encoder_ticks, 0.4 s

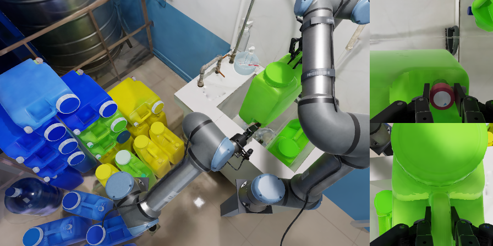R joints -96 -101 -62 -124 106 -139, 471 -413 419, -25 31 -92, 77 63 0, 23. L joints -143 -149 -108 77 92 90, 336 -340 99, 63 -78 0, 1 1 -100, 32. Camera -165 23 1082, 46 2 -89, 2 -100 -1
960,898,1343,636,3259,470,23,423,352,819,2930,3092,3070,32

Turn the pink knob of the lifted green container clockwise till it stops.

960,898,1343,636,3259,470,0,423,352,819,2930,3092,3070,46
